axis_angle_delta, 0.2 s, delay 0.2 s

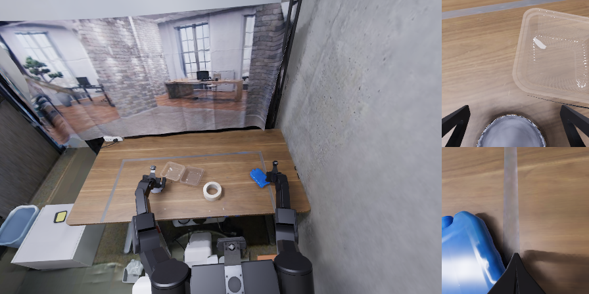R 629 -329 21, 65 13 -75, -1 -98 -19, 0. L 633 418 49, 68 -14 -72, -20 -98 0, 99. Camera -73 42 1156, 65 -4 -75, -7 -100 -1

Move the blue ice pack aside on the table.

right position: -3.7 5.0 -0.3; rotation: 0.90 0.00 0.43 1.3
left position: 0.0 0.0 0.0; gripper: 9.9
